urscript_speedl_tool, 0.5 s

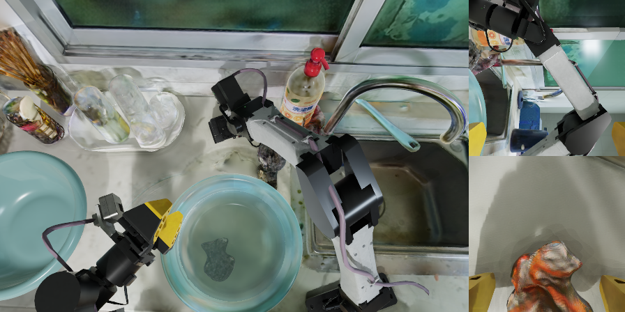R -2 755 382, -14 91 38, 94 0 34, 80. L -109 512 94, 67 1 74, -1 -100 1, 92. Camera 768, 0 93 36, 100 0 0

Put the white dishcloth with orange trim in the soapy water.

speedl(in_tool([0.001, 0.000, 0.000, -0.01, 0.00, 0.00]), a=5) # right
rq_move(84) # right
speedl(in_tool([0.000, 0.000, 0.000, 0.00, 0.00, 0.00]), a=5) # left
rq_move(5) # left
